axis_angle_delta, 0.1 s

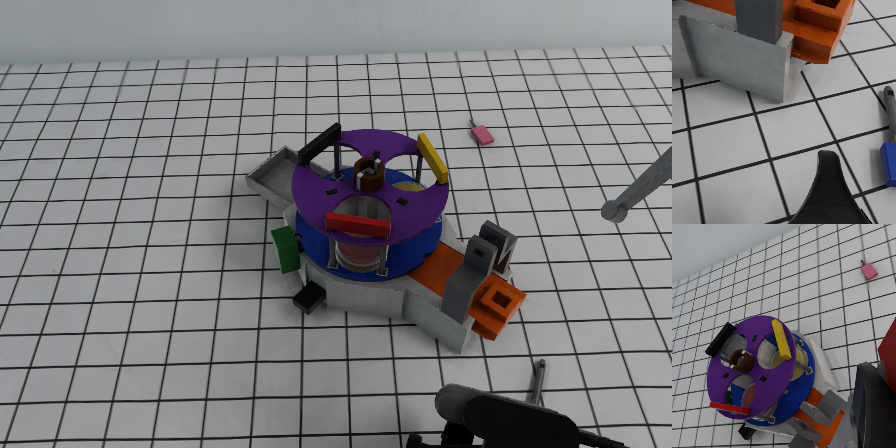R 326 -217 324, 77 39 -51, 7 -84 -54, 12. L 217 -88 63, 81 -28 -52, -31 -95 3, 43. Camera 17 48 581, 64 1 -77, -1 -100 -2

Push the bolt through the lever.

right position: 0.0 0.0 0.0; gripper: 0.0
left position: -1.4 -1.5 -0.9; rotation: 0.21 -0.42 -0.88 2.3; gripper: 4.4
